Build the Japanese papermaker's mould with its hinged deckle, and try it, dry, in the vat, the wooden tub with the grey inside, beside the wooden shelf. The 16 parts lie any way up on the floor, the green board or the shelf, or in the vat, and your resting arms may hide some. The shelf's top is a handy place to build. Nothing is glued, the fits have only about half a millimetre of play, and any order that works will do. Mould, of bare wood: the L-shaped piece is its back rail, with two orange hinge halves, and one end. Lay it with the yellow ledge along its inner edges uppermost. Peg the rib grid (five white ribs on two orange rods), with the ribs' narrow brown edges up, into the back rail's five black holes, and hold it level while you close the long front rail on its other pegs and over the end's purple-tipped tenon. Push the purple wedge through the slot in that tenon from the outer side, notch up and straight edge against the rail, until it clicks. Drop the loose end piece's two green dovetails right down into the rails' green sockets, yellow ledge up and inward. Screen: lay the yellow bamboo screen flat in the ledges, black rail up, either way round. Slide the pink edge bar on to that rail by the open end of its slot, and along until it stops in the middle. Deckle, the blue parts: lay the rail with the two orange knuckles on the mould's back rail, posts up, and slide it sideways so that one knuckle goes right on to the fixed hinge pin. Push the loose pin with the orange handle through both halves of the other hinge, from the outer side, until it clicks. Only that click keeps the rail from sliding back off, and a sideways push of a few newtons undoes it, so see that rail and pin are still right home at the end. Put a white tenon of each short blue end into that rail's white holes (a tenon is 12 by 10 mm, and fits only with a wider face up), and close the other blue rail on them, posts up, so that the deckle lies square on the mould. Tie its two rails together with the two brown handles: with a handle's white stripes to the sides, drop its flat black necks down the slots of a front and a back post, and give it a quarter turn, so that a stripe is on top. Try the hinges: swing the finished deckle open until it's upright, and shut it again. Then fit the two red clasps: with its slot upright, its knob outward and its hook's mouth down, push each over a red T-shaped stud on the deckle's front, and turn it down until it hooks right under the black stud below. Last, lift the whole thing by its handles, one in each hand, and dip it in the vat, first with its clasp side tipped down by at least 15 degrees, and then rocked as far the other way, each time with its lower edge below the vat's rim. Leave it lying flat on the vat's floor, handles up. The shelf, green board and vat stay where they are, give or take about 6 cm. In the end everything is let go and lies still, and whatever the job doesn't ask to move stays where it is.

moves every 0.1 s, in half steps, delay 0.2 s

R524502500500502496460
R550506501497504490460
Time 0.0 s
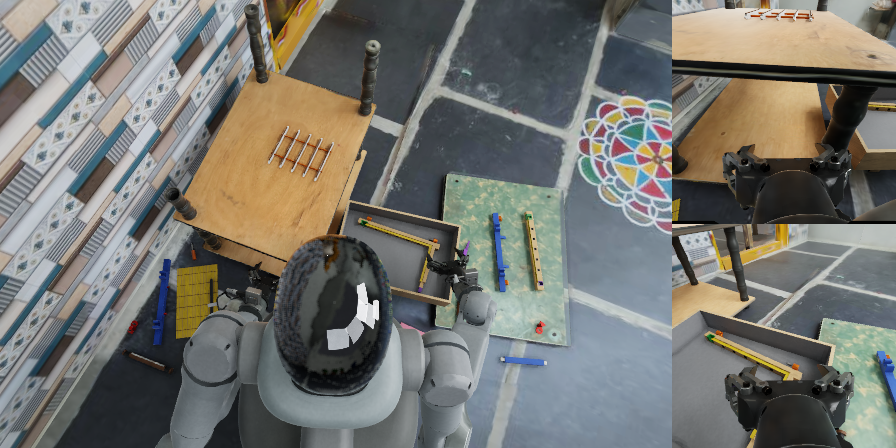C569 R597830353488562578599499516097e569775212 L455827338519559578597499477097e417749198

R572506501497506486466
R576506501497506486485e546490503
R576506501497508486495e548488503
R574508499495506486500
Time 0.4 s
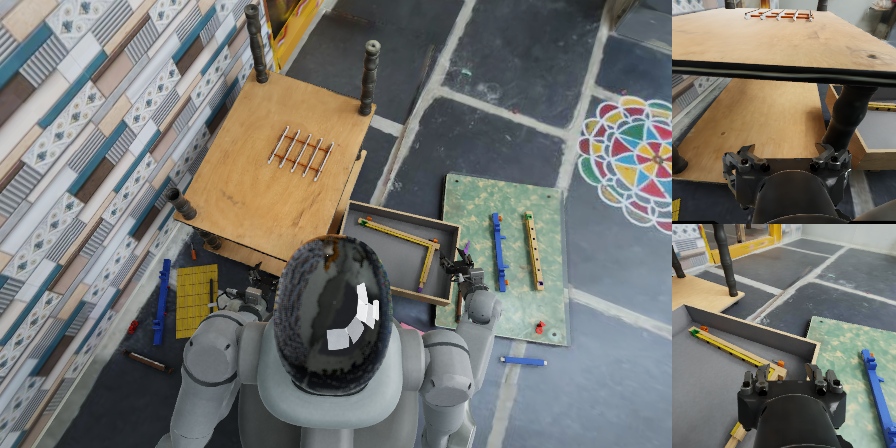C569 R609831353496563577599492512054e573774214 L455827338519559578597499477097e417749198

R572510497495506488500
R580506499497506486500
R552502501497504490500
R550506501497504492500
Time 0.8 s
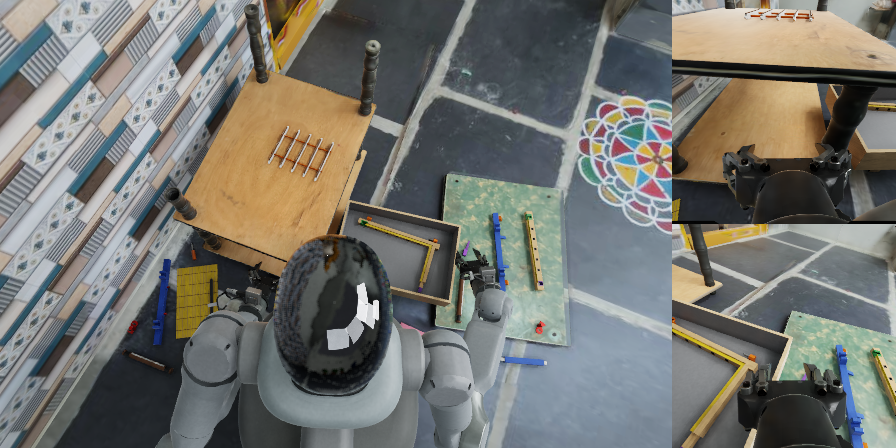C569 R623832353505565575598483508053e579773215 L455827338519559578597499477097e417749198

R562510500495506488500
R578514497493508486500
R550506499497504492500
R550510497495504492500
